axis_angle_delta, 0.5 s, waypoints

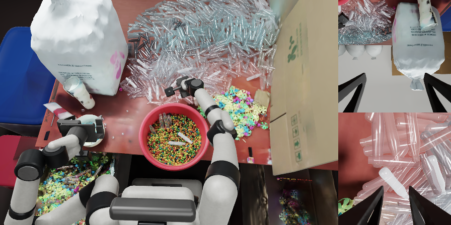R 592 -80 62, 17 11 -98, 90 39 20, 40. L 279 257 447, 80 4 -60, -4 100 2, 89. Camera 5 -41 1182, 38 3 -92, 4 -100 -1

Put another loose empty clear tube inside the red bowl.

right position: 0.0 0.3 -1.2; rotation: 0.13 0.65 0.74 0.4; gripper: 3.9
left position: 0.0 0.0 0.0; rotation: 0.54 -0.84 0.06 0.1
